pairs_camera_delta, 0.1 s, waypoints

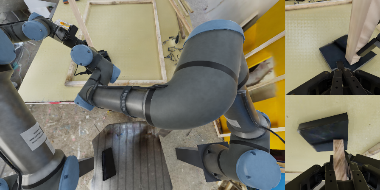R -290 -246 727, -21 -32 92, -96 23 -14, 25. L -315 -265 779, 74 36 57, -11 90 -43, 0. Camera 648, 5 -38 -93

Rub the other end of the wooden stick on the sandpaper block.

R: position x=+7 y=-2 z=+0 rotation rx=+0.2 ry=-0.1 rz=+0.1 grip=-25 | L: position x=+0 y=+2 z=+1 rotation rx=-0.1 ry=-0.1 rz=+0.3
